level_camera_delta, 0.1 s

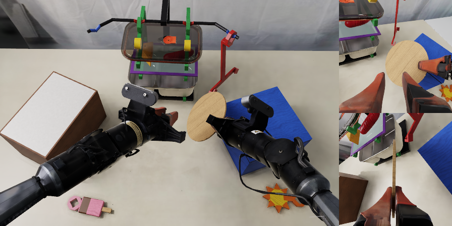R 126 661 355, -42 61 67, 77 63 -10, 4. L -1 595 342, 54 54 65, 84 -25 -49, 25. Camera 849, 0 86 50, 100 0 0

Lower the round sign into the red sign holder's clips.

R496498498483505522496 L498501499519514509501
